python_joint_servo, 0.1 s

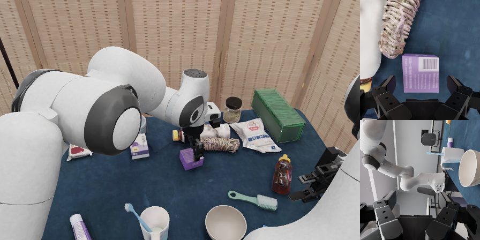R joints -42 35 -6 -114 33 59 -124, 300 -375 200, -26 96 6, 1 7 -100, 70. L joints -29 40 -4 -97 3 137 -7, 571 -115 64, 0 -1 -100, -95 -30 0, 85. Camera -152 -30 850, 75 -4 -66, -5 -100 1
right.servo_j([-0.740, 0.619, -0.099, -1.998, 0.571, 1.024, -2.158])
right.gripper.move(0.070)
left.servo_j([-0.506, 0.696, -0.069, -1.688, 0.057, 2.387, -0.122])
left.gripper.move(0.085)

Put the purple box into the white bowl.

left.servo_j([-0.509, 0.752, -0.066, -1.655, 0.060, 2.410, -0.123])
